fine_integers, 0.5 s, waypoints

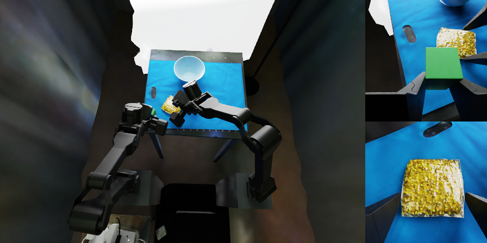R 357 80 22, 31 56 -77, 87 -50 -1, 86. L 291 191 70, 68 -22 -70, -30 -95 1, 24. Camera -47 57 878, 37 0 -93, 3 -100 1
35726,8025,2210,-23115,-13349,-8259,8600,29087,19096,7011,27497,-4252,11623,2367

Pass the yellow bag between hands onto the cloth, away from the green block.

35980,8372,1781,-23101,-13349,-8390,4509,29087,19096,7011,27505,-4252,11605,0
